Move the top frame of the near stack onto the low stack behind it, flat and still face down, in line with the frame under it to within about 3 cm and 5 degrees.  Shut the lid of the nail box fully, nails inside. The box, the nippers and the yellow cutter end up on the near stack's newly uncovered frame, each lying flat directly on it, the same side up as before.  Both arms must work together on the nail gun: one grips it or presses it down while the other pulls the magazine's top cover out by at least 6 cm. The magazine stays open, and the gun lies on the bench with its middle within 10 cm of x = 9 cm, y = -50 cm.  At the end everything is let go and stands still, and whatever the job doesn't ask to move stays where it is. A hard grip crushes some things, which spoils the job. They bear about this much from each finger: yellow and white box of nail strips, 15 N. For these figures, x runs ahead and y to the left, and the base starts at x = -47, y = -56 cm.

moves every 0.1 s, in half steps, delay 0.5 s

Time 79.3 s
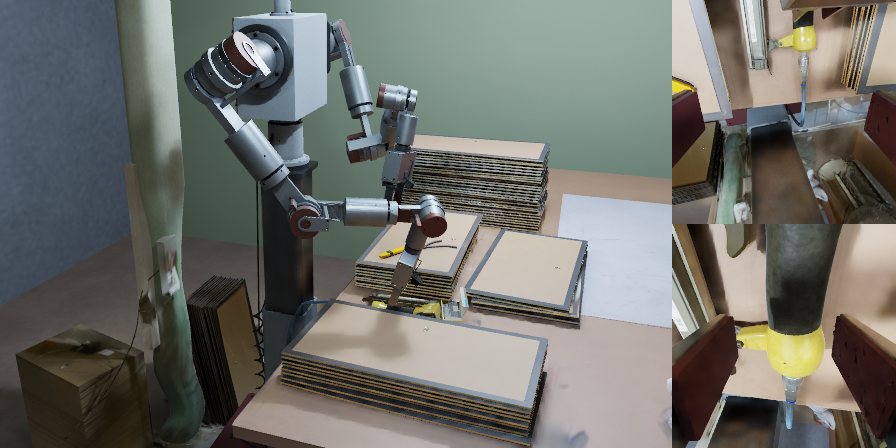C520 R547720679477595522466513407046e485644645 L543661704483598488461482410083e545633779 E500556

hold
hold
hold
L501512496e496502501
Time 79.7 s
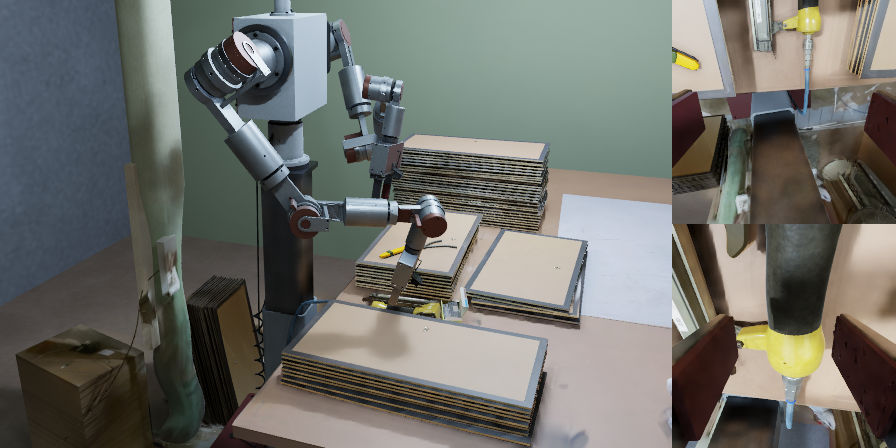C520 R547720679477595522466513407046e485644645 L537657707485599491461486409083e543632776 E500556

L503544484503496501500e487510504
L505588475506492505500e475518508
L506628473508490504500e464524513
L507656483511490501500e457528516
L502672499513494500500e453530517
L497674516513498500500e453528517
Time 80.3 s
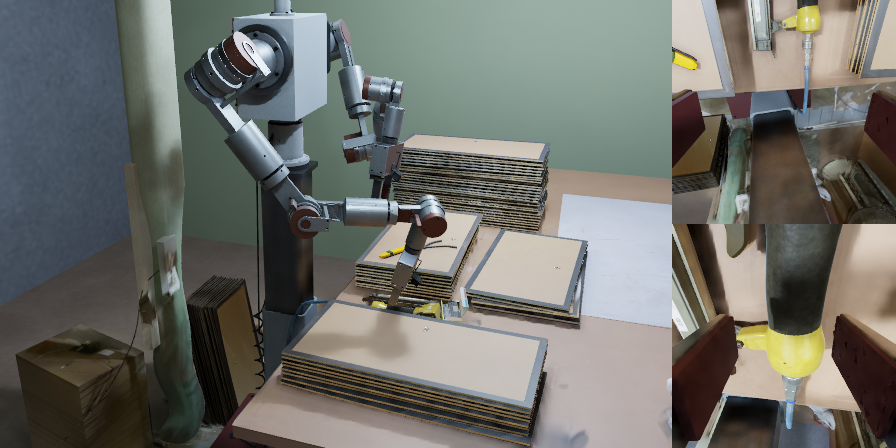C520 R547720679477595522466513407046e485644645 L537659706485599492462487409083e542633776 E500556

L490658528510502499500e457524516
L489624531510502497500e466518513
L491574524506502498500e480510508
L497528509e493504504
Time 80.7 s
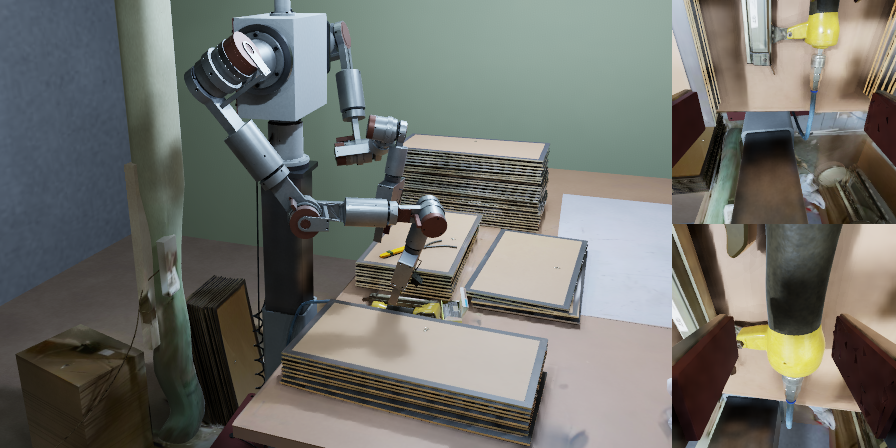C520 R547720679477595522466513407046e485644645 L538687701484599497467492406083e535638778 E500556

L499506503
hold
hold
hold
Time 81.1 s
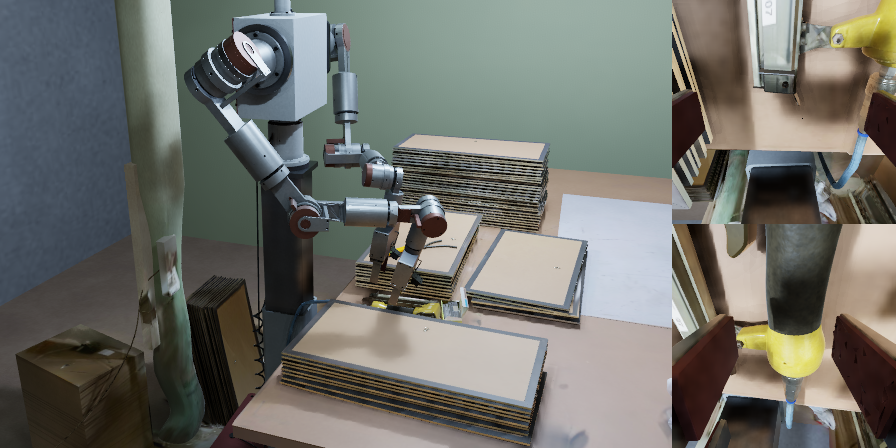C520 R547720679477595522466513407046e485644645 L536716706485599504467499406083e527642781 E500556

R498510501500500500522 L503512501500502500464
R496522499500502500522 L501524502502502499464
R496528499500504500507 L501528504502502499482
R496528499500504500500 L501526502
R497528499 L501528502
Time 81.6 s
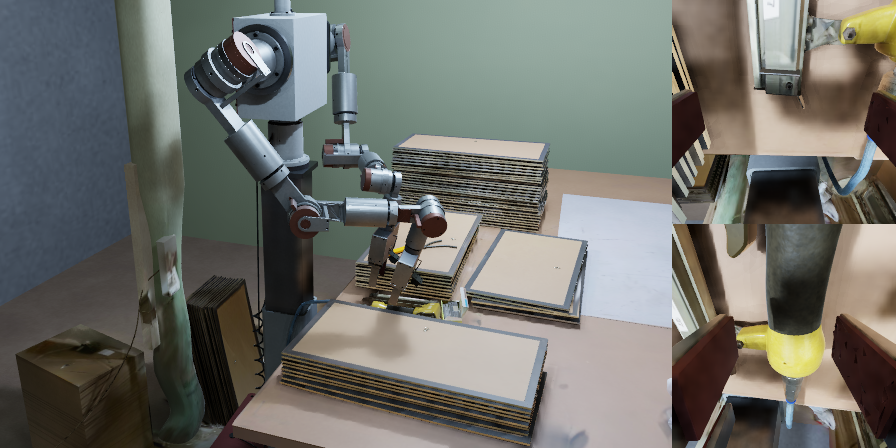C520 R547720679477595522466513407046e485644645 L536718706485599504466499406083e526643782 E500556

R497528499 L500528500
R500528500 L500528500
R500522500e505500488 L500522500
R500516500e504500486 L500516500
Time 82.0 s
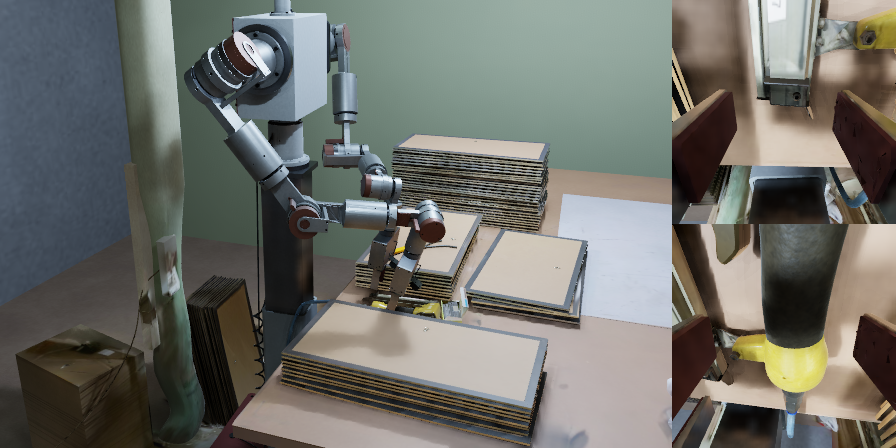C520 R547724679477595522465513407067e485644646 L536723707485599506465500406049e526643782 E500556

R501516497 L500514500e490500495
R500510500500500500460 L500508500500502500460e488500495
R500502500500502500460 L499502498500502500460
R502500499500500500460 L500502500500500500471
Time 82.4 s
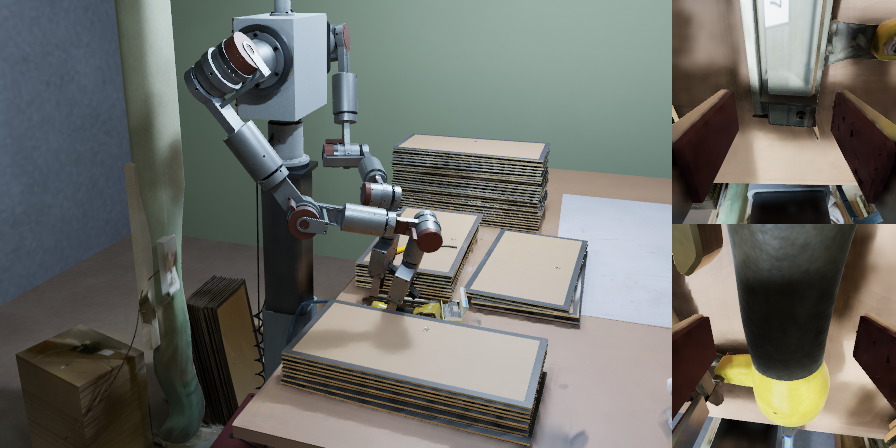C520 R545730679477595522464513408067e484644645 L536729708485599506465500406047e526642781 E500556

R500500500500500500460 L500500500500500500471
R500500500500500500460 L500500500500500500471
R500500500500500500460
R498500501 L490494503
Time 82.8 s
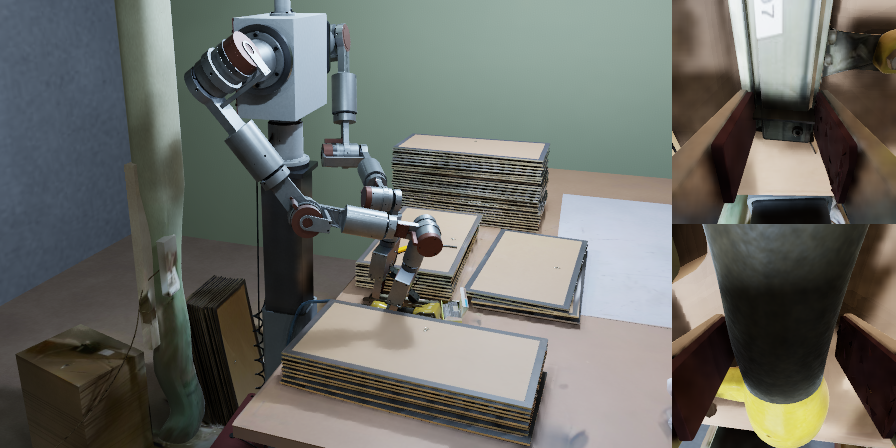C520 R545733679477595522464513408048e485644644 L537731707486599506464500407029e525642780 E500556

R496500501 L480488508
R496500501 L483490507
R496500501 L482496508
R496500501 L476500510
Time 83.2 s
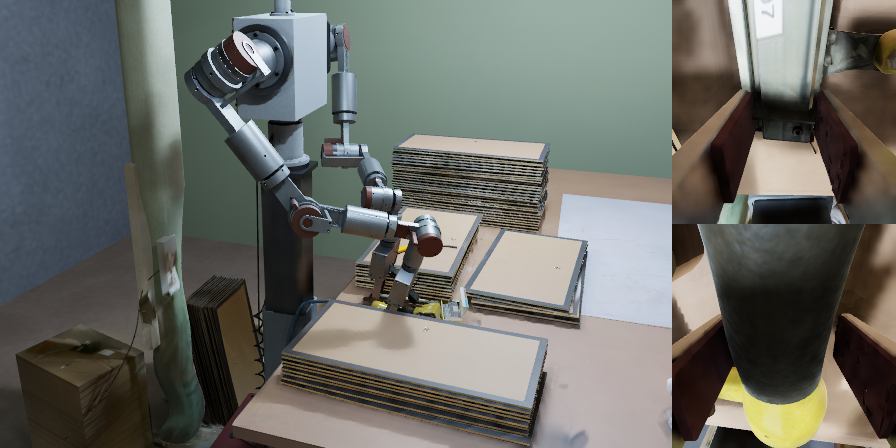C520 R545733679477595522464513408047e485644644 L537731707485599506464500407029e525642780 E500556

R494500500 L470500511
R496500499 L470500511
R496502499 L468502512
R496502501 L470502511e468512510
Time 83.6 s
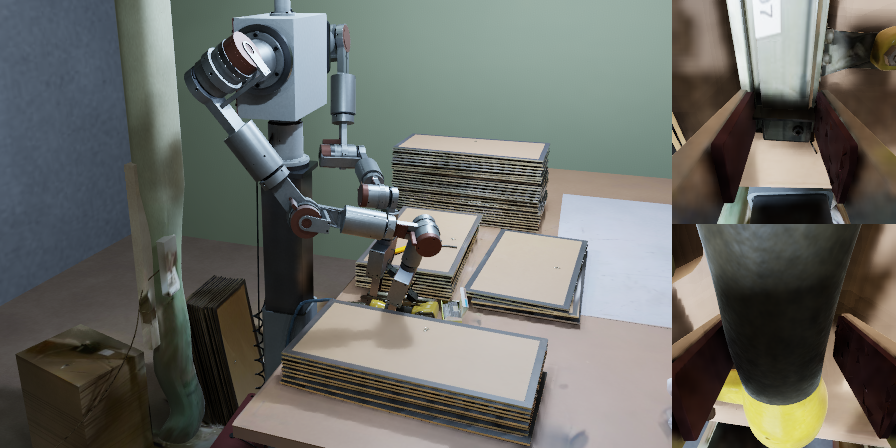C520 R544733680476594523465514407047e484644644 L535730708486599505465500406029e523644782 E500556

R496500501e496504487 L471500513e466510511
R496500499e495504485 L468500512
R495500497 L468502512
R496500499 L468500512
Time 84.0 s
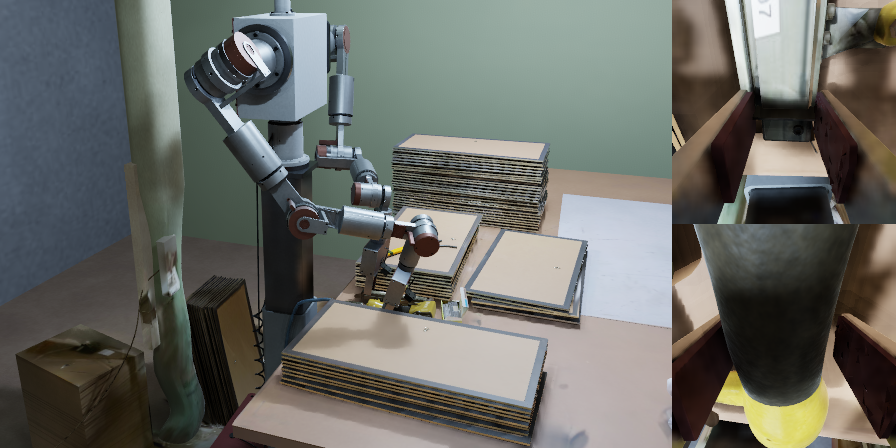C520 R543733681476594523466514407047e483645644 L530729710487599505465500406029e519646785 E500556

R496502501 L471500513
R496500501 L471500513
R496500499 L468502512e463508509
R494502500 L468502512e461506508
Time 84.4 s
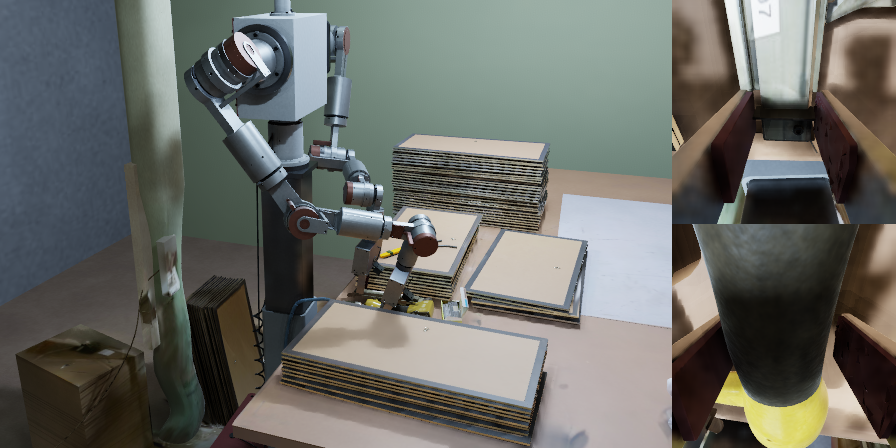C520 R541733681476594523466514407047e482645643 L525729712487599505466500406029e514648787 E500556

R496500501 L469500514
R496500499 L471500513
R496500499 L470502511
R494502500 L470500511
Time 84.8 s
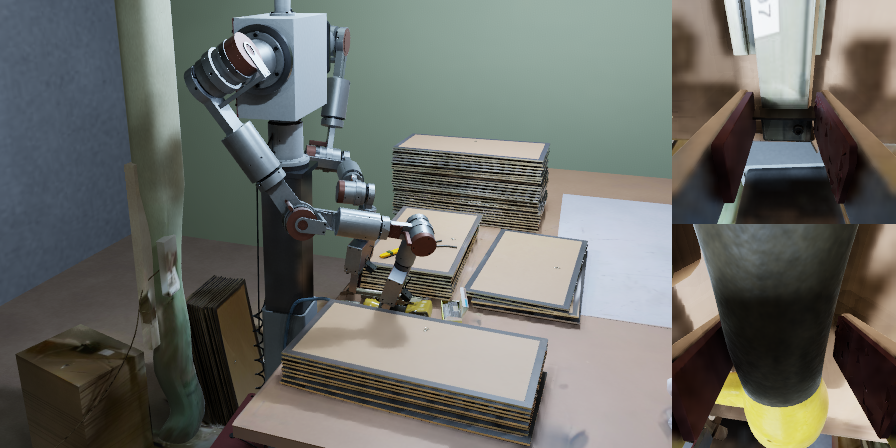C520 R540733682476594523465514407047e481646643 L519729714487599504465500406029e510649789 E500556

R496502501 L471506513e463504509
R496500501e496502489 L473514513e463502508
Re498502486 L478510509
R501500497500502500521 L489504505501500502519
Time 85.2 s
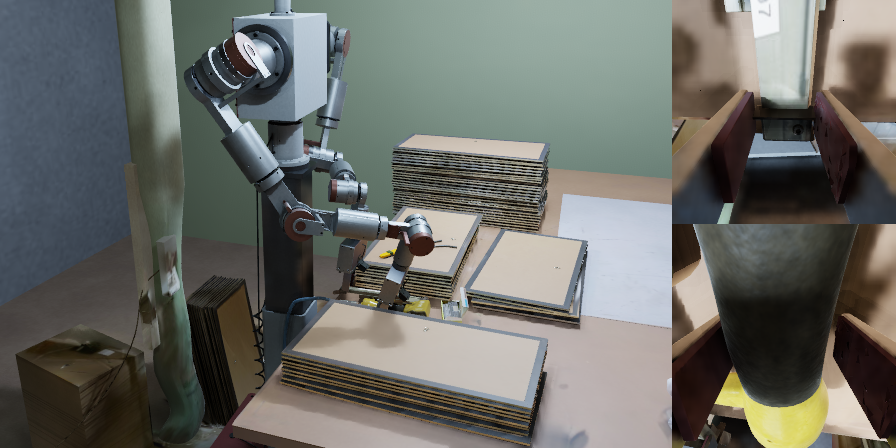C520 R539733682476594523466514407047e480647643 L514729715487599504465499406029e503650791 E500556

R504500499500502500521 L495502504501500502519
R503498497499500498515 L495502504501500502513
R500500500
hold
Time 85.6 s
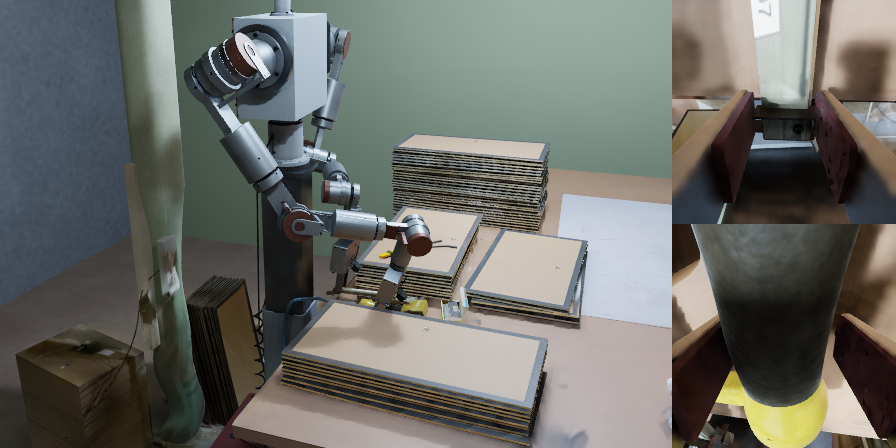C520 R537733683476594523465514407047e479647642 L509730717487599504465499406029e498651793 E500556

hold
R498488501500500500517 L500488500
R500476500500500500517 L500476500
R502472499500500500505 L500472500
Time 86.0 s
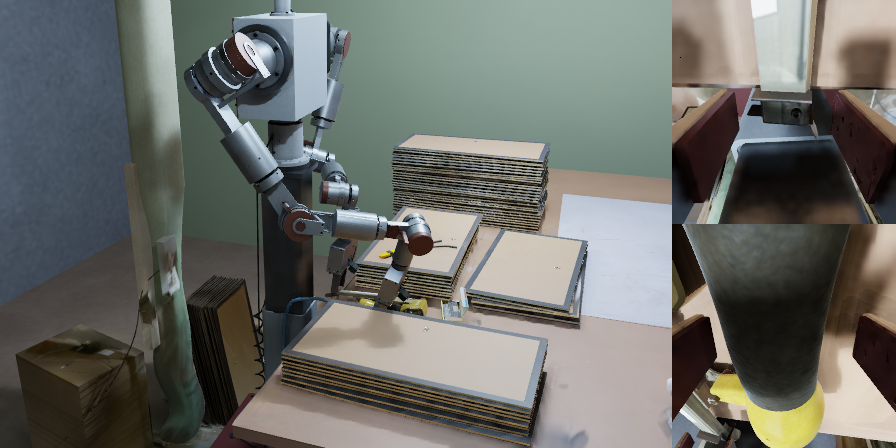C520 R539732682477595523464514408067e479647641 L507731718485599505465499406047e497651793 E500556

R500472500 L500472500
R500472500 L500472500e484498495
R500472500 L500472500e481498493
R500472500 L497470499
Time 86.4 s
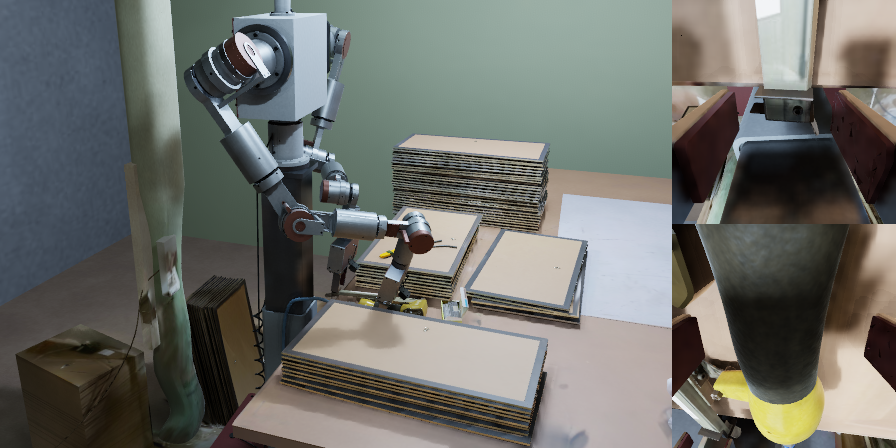C520 R539731682478595523464514408081e479647641 L507729718485599505465499406047e497651793 E500556

R500472500 L500472500
R500482500 L500482500
R500494500 L499492498
hold
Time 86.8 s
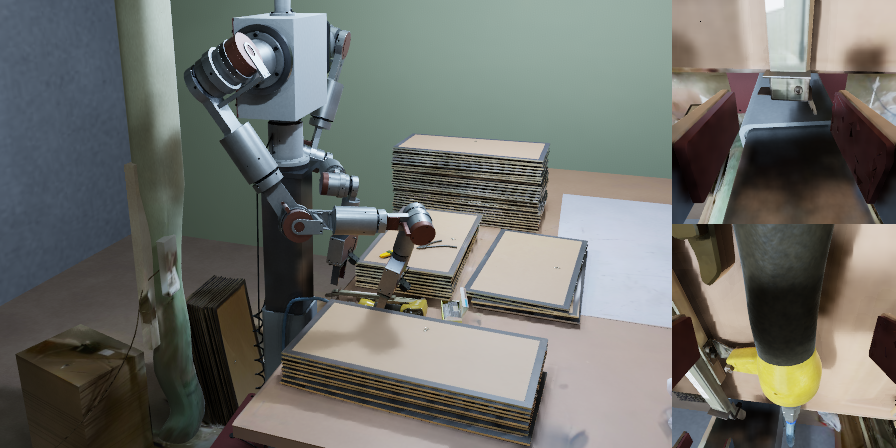C520 R539725682477595523464514408083e479647640 L507724719485599505464500407047e495651793 E500556

hold
hold
R502498499e500500500
R508498500503494497500e504498501
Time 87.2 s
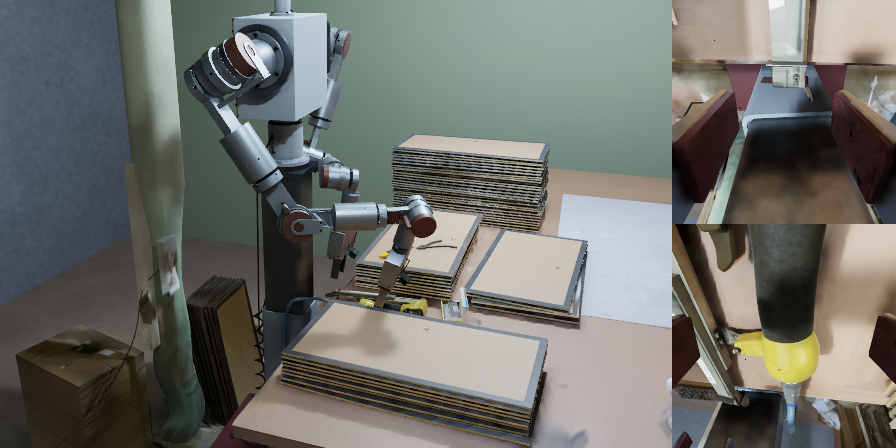C520 R539720682478595522464513408083e479647640 L507719719485599505465500406047e494651792 E500556

R518496498506486494500e508496500
R529492497508480491500e515494502
R535490497509476489500e518492503
R542488500510472486500e521490502
R546486498512468484500e523488501
R549484497513464481500e525488500
R551482497513464481500e526486502
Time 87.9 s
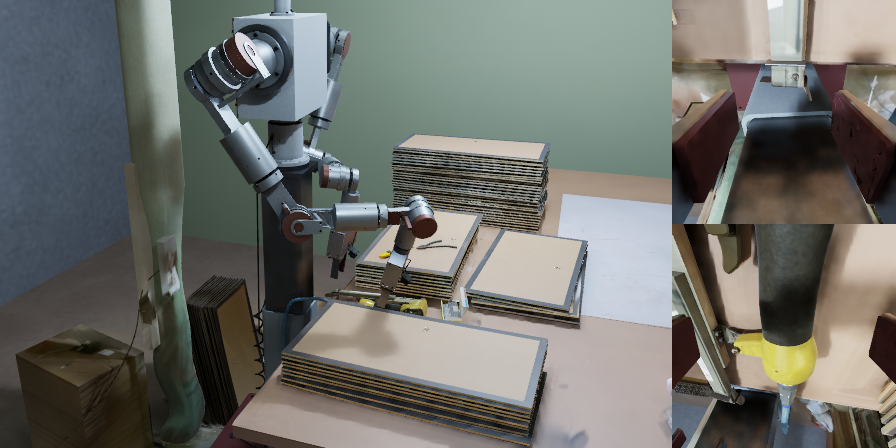C520 R541720681478595524471517406083e479647640 L507719719485599505465500406047e494651792 E500556

R554480498512464479500e528484502
R552480498512462479500e528484502
R549480497510462480500e528484502
R548480500510464480500e526484502
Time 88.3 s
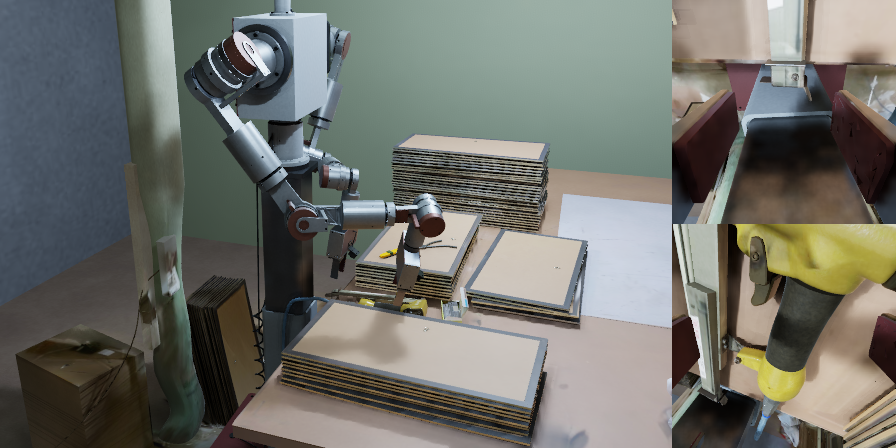C520 R550718681483595527497527404083e484645640 L507719719485599505465500406047e494651792 E500556

R546480500509466481500e523486501
R540482500507470481500e520488502
R534484500507474483500e515490502
R527486500507480487500e515490500
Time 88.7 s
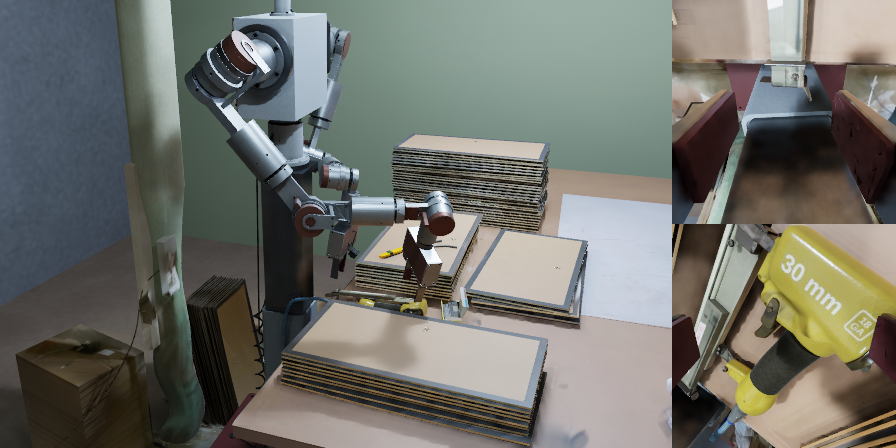C520 R560714680488594532529534411083e489642641 L507719719485599505465500406047e494651792 E500556

R521490500503486491500e513492500
R513494500503492495500e507496502
R504496501e504498501
hold
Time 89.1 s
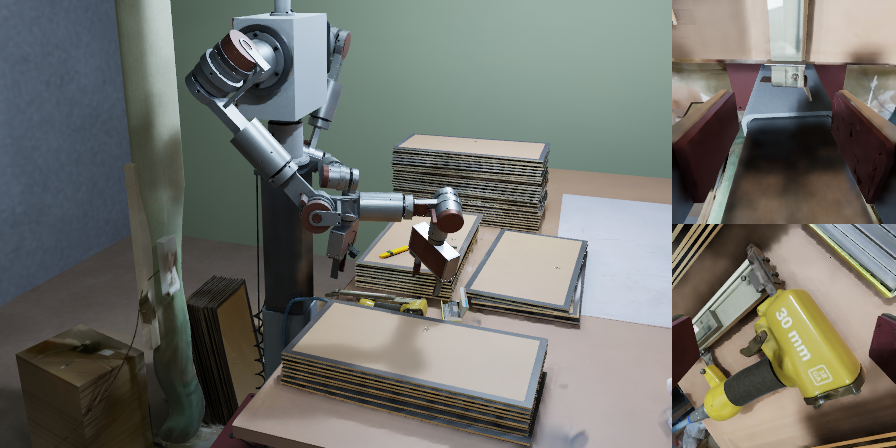C520 R569710680493593536555534424083e494639641 L507719719485599505465500406047e494651792 E500556

hold
hold
hold
R504502501499498498500e503498501
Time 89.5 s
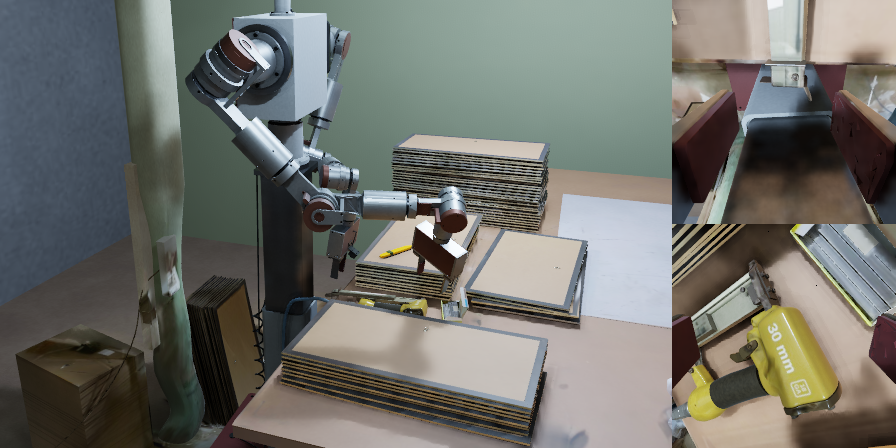C520 R572708680494592538563533430083e496638641 L507719719485599505465500406047e494651792 E500556

R511502501501492496500e504496501
R517504501503486491500e509494501
R523506501504480486500e511492503
R528508502503476484500e517488501
R533506504505472482500e521484502
R535508504507470481500e522482504
R537508505506470479500e522482504
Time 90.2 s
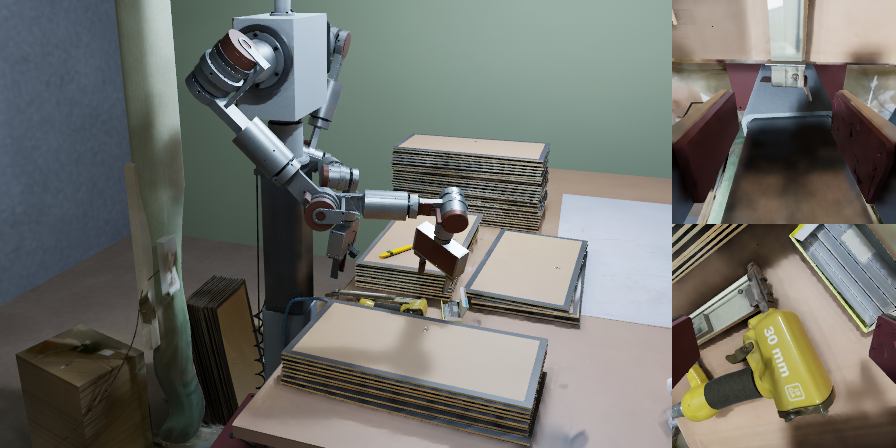C520 R574709680495592538568531433083e497637641 L507719719485599505465500406047e494651792 E500556

R535506506504468478500e521482502
R532506507504468478500e520482502
R530506507502472480500e520484502
R525506507503476482500e518484503
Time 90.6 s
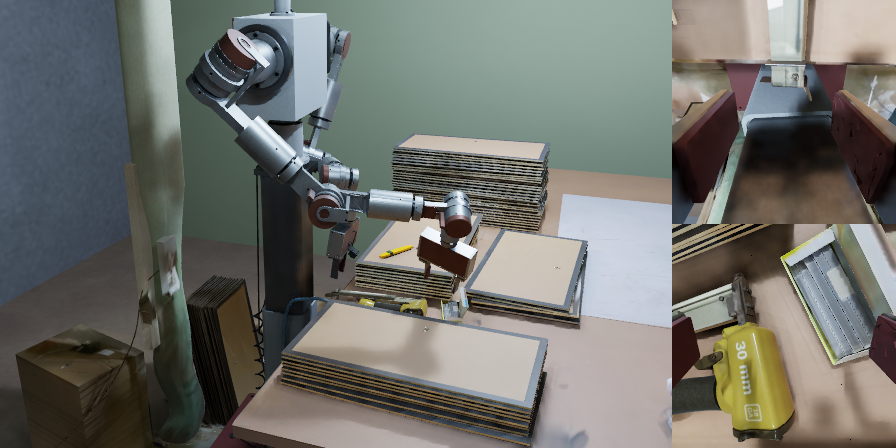C520 R580711681499591541583524450083e500635642 L507719719485599505465500406047e494651792 E500556

R521504506502480485500e513488502
R514502506501486489500e511490503
R509500503500490494500e507494502
Re504496501
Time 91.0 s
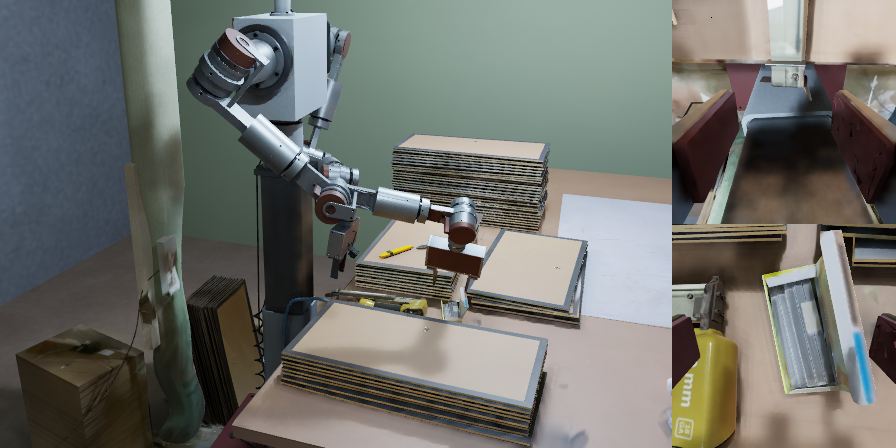C520 R587712682503590544596510472083e504631642 L507719719485599505465500406047e494651792 E500556

hold
hold
hold
hold
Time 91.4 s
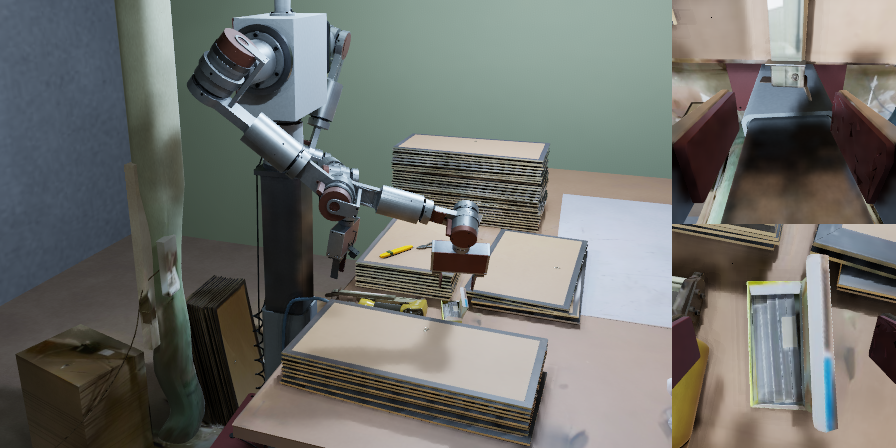C520 R591713683506589546599501486083e506629643 L507719719485599505465500406047e494651792 E500556

R498510501
R496520501
R496526501
R500528500
R500528500
R500526500
